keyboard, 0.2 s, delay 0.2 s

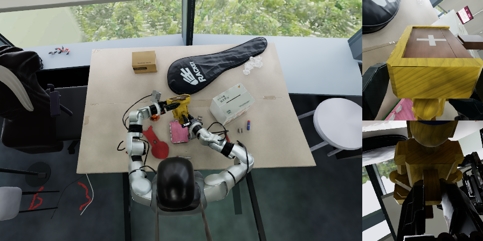R 17 920 349, -49 39 78, -87 -27 -42, 16. L -37 903 410, 87 26 42, 45 -75 -48, 80. Camera 1039, 0 94 33, 100 0 0

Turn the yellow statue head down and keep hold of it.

R> x16 L> x54
